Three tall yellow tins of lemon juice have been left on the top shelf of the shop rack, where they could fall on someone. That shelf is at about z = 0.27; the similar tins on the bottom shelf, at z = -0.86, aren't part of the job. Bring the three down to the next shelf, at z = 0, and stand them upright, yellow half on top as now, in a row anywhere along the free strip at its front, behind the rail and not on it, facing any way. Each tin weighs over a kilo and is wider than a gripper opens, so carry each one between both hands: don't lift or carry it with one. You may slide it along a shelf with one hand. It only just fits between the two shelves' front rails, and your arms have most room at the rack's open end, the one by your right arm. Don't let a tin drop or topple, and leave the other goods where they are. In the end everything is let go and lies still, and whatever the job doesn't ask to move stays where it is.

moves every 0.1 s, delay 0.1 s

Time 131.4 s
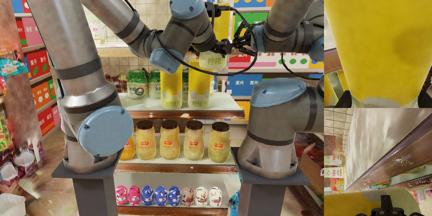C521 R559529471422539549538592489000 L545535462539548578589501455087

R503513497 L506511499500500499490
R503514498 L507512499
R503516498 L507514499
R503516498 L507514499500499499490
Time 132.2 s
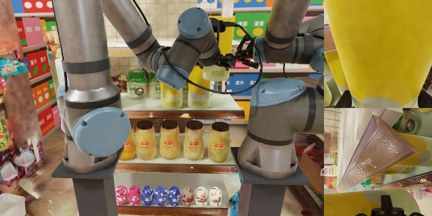C521 R563539471421539548539592490000 L549545461538549579590501456087

R503514498 L506512499
R503514498 L507512499501499499490
R503516498500499501500 L507513499
R503515498 L507513499
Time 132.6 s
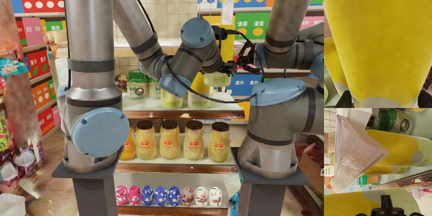C521 R564545471421539547539592490000 L551551461537548579590501457087

R504515498 L507513500
R504515498499499500500 L508513500
R504516498 L508513500
R503514498500498501500 L506511500
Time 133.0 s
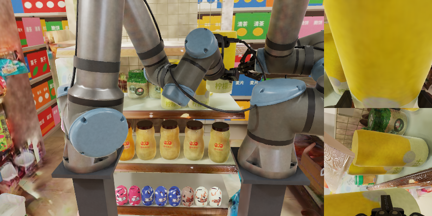C521 R566550471421539547539592490000 L553556461537548579590501457087

R503514498 L507511500500499499490
R503514498 L507512500
R504515499 L507513500
R503515498 L507513500
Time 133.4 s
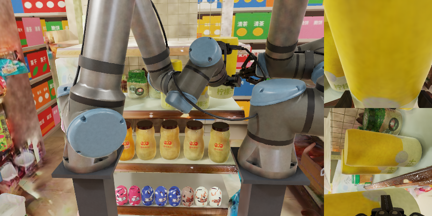C521 R568556471420538546538592491000 L554562461536548580591501458087

R503515498 L507513500
R504515498499499500500 L507513500
R504515498 L508513499500499499490
R503513499 L507511500
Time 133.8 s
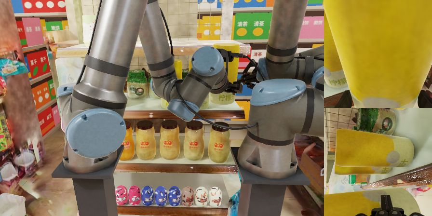C521 R570561471420539545539592491000 L556567461536548580591501458087

R503514499 L507512500
R503514498500499501500 L507512500
R504515498 L508513500
R504515499 L507513500
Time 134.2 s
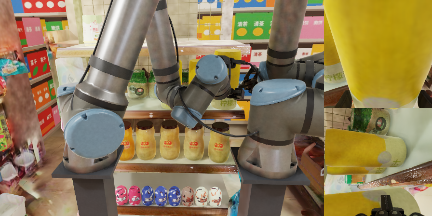C521 R571567471419539545539592491000 L558572460535548580591501459087

R504515499500499501500 L508513500501499499490
R503514499 L507512500
R503513501 L507511502
R504512503499499500500 L508510504
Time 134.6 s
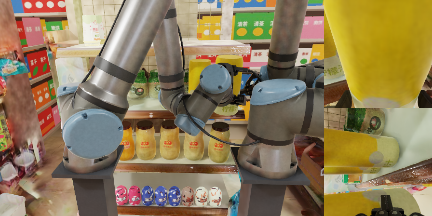C521 R573572471419538544539592492000 L560578461534548581592501460087

R505510507500498500500 L509507508500499499490
R505507510 L509505511
R503504513500498501500 L508502514500498499490
R503502514 L507500515
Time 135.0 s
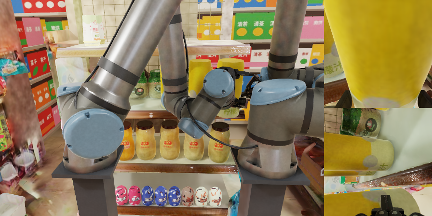C521 R575575475418538543539592493000 L562581464533548581592501462087

R502500514499498501500 L506499515500498499490
R502500514499498501500 L507498515
R503500514500497500500 L507498515500498500490
R503501514 L507499516
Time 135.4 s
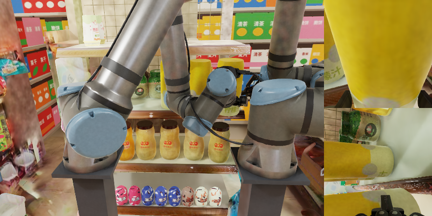C521 R577575480417538540539592493000 L564581469531548582593501464087

R503501514500498500500 L507499516500498500490
R502501514 L506499515
R502500513499498501500 L506498515
R502500513 L506499515500499499490
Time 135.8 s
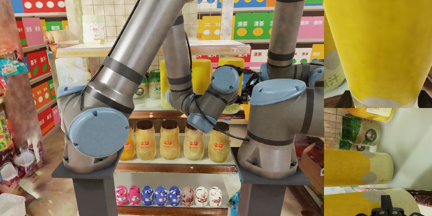C521 R578575486416538539539592494000 L566581475529548582594501466087

R502500514499497501500 L507498516
R502501514 L507499516500498499490
R502501514500497500500 L506498516
R502501514 L507499516501498499490
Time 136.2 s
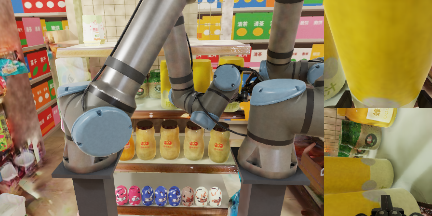C521 R580575492415538537539592495000 L568581480528548583595501468087

R502500514 L506498516
R502501514499498501500 L507498516500498500490
R502501514499497501500 L506498515500498500490
R501501514499497501500 L506498515500497499490
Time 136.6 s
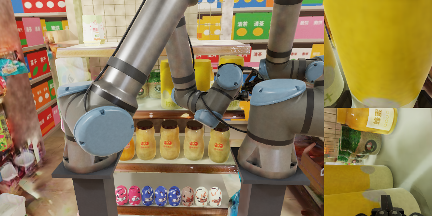C521 R582575497414538535540592496000 L570581486525549584595502470087

R501500514499497500500 L506497516
R501501514 L506498516500498499490
R502501514500497500500 L507498516500498500490
R501502513 L506499515500497500490
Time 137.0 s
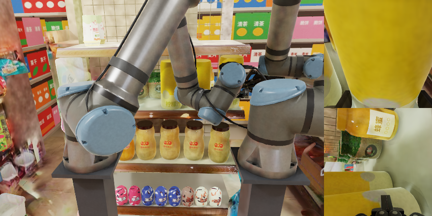C521 R583575503414539532540592497000 L571581491523548584596501473087

R501501513500497501500 L506498514
R500501511 L505498513501498499490
R500501509499498501500 L505498511
R498503507499497500500 L503500509501497499490
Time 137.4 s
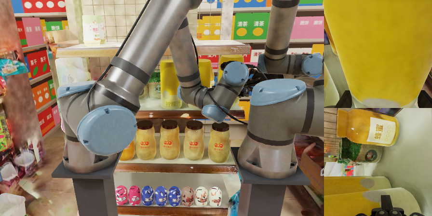C521 R584575508413538530540592499000 L573581495520548585597501476087

R496504506499495500500 L502501507500496499490
R495505505499494500500 L501502506500495499490
R496505504499495501500 L502501506500496499490
R496505503499496501500 L502501505500496499490
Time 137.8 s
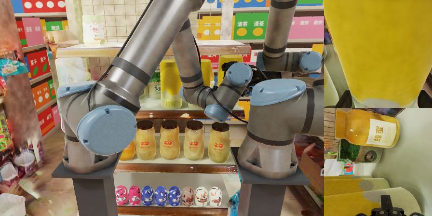C521 R583576511411538525540592501000 L573582497516548586598501481087

R497503501 L502500504
R497504500499498500500 L501501502
R497505499 L501502502501499500490
R496506499499497500500 L501502502
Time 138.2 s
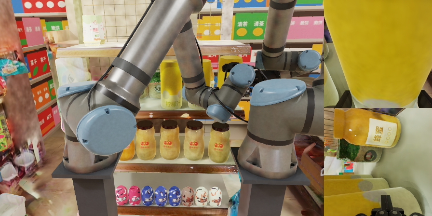C521 R583577512410538523540592502000 L573584498514548586599501484087

R496506499 L501501501501498499490
R496506499 L501502501
R497505499499498500500 L501501501500498499490
R497504498 L502500501
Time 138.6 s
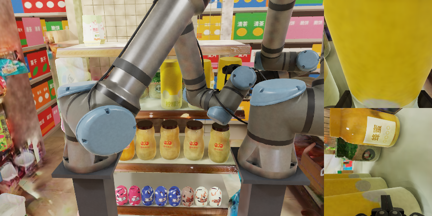C521 R582579512410538521540592502000 L572585498512548587599501486087

R497504498 L501500501
R497504498 L501500501500499499490
R497505498499498501500 L501500501
R497504498 L501500501
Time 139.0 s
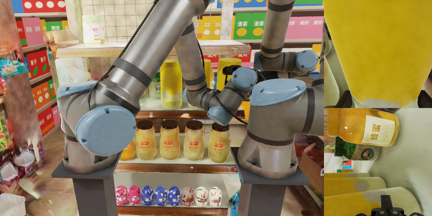C521 R582580512410538519540592503000 L572586498510549587599501488087

R497504499 L501500502501499499490
R497504499 L502501502
R497505498499499500500 L501501502
R498504498 L501501501
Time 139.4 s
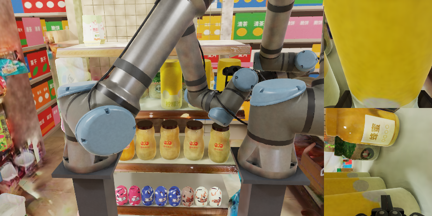C521 R582580513409538519539592504000 L572586499509548587599501489087

R499503498 L501501500
R500502498
R500502498
R500502498
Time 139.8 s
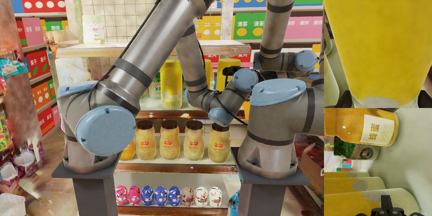C521 R582580513409538518539592504000 L572586499510548587599500489087

R499502498
R499501498
R499501498
R499501498
R499501498
R499501498
R504499501 L501503498500499500514
R509498504 L500504497
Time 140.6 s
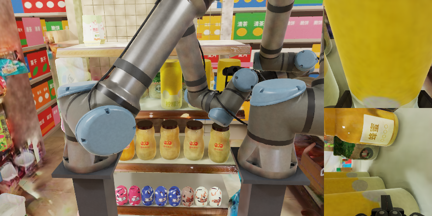C521 R582581513409538517539592503000 L572586499510547587599500489087

R518489506 L499495490
R523481505 L498485484
R526471502 L493476476
R525468500 L489476473
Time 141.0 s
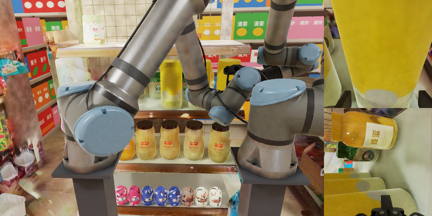C521 R589575514409538517539592503000 L572582494509548587599500490088

R524460499 L482470476
R524455498 L479464481
R515468499 L484474490
R506486499 L493489496
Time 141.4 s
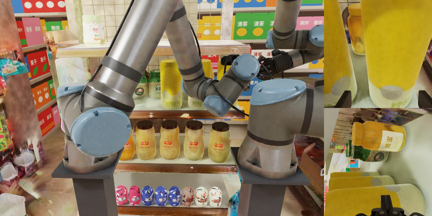C521 R597561514409538517539592503000 L565571487509548588599500490088

hold
hold
hold
R503497499500500500540
R506495499500500500540
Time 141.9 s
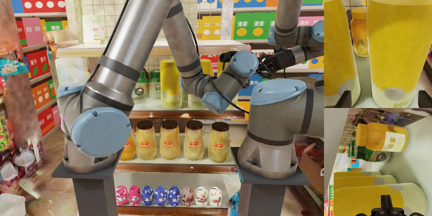C521 R597560514409538517539592503002 L565571487509547588599500490088

R508494500500500500540
R508494500500500500540
R508494500500500500540
R509495499500500500540
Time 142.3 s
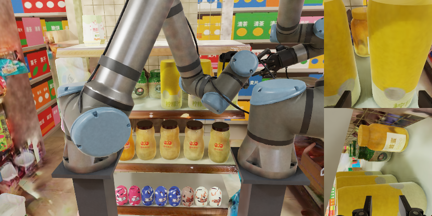C521 R600558514409538517539592503053 L565571487509548588599500490088

R508495499500500500535
R508495500500500500522
R505497500500500500510
R503499500
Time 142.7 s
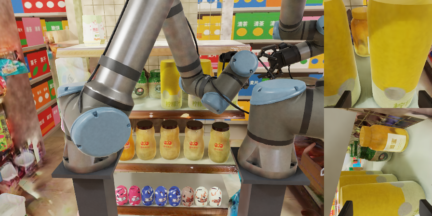C521 R602556514409538517539592503088 L565571487509548588599500490088

hold
hold
hold
hold
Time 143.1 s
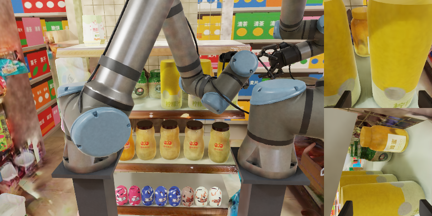C521 R603556514409538517539592503088 L565571487509548588599500490088

hold
hold
hold
hold
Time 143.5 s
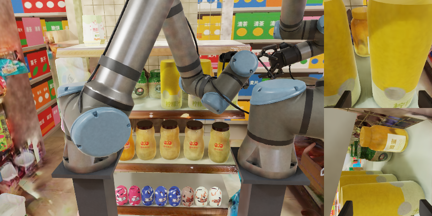C521 R603556513409538517539592503088 L565571487509548588599500490088

hold
hold
hold
hold
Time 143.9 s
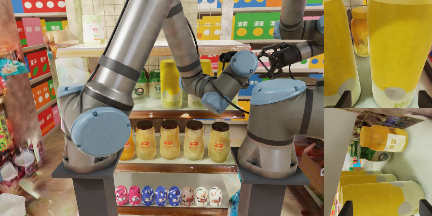C521 R603556513409538517539592503088 L565571487509548588599500490088

done
